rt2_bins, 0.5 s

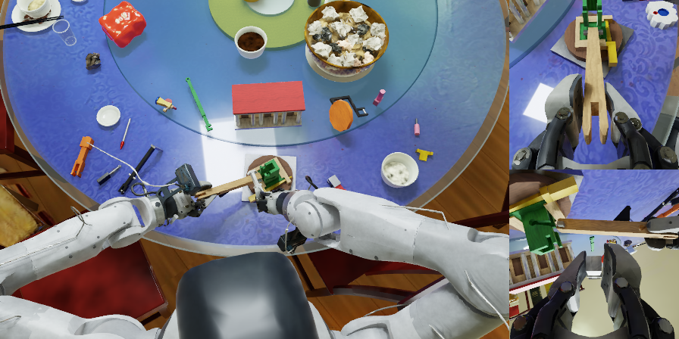R 358 -28 165, 38 50 -78, -41 84 35, 15. L 376 102 136, 43 -80 -42, -88 -48 0, 20. Camera 58 -22 1139, 36 1 -93, 1 -100 -1

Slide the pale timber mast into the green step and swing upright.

0 124 114 123 89 117 138 255 128 128 128 128 128 128 255
